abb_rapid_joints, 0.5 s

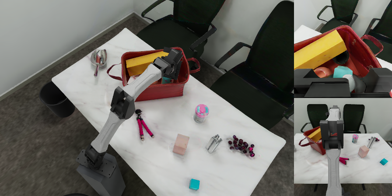R joints -18 139 141 -54 -18 -20, 561 -146 138, 66 11 -75, 14 -99 -2, 56. Camera -206 -383 1181, 48 23 -85, 43 -90 0
MoveAbsJ [-18.4,138.7,140.8,-53.7,-18.0,-19.9], vmax, fine, tool0;
g_MoveTo 55.6;

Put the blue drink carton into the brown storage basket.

MoveAbsJ [-17.2,141.4,140.4,-53.2,-15.8,-19.9], vmax, fine, tool0;
g_MoveTo 15.2;
